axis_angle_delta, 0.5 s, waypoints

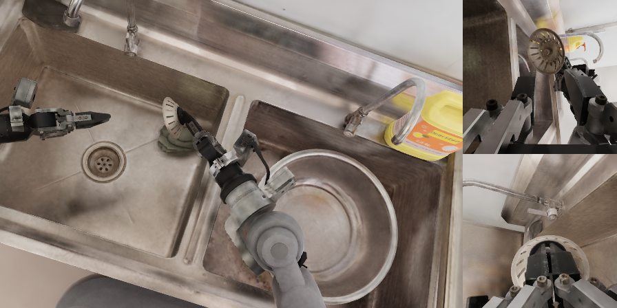R 450 85 119, 64 72 -27, 15 -46 -87, 6. L 384 222 131, 52 -84 -16, -9 -24 97, 27. Camera 139 49 863, 34 -9 -94, 29 -94 19

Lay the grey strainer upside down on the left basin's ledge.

right position: 1.0 0.5 0.0; rotation: -0.92 -0.30 0.26 21.3; gripper: 0.0
left position: 0.0 0.0 0.0; rotation: -0.53 0.79 -0.32 0.1; gripper: 2.8
